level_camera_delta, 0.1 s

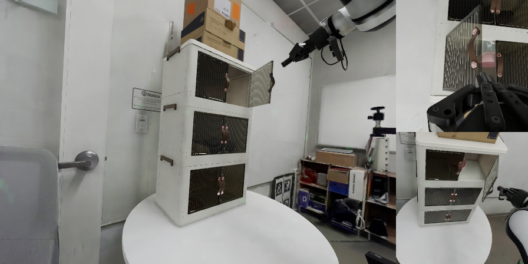R 370 -315 714, -60 48 64, -72 2 -69, 0. Camera 442, 0 2 100, 100 -7 0

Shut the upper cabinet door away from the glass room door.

R500500530499487502500
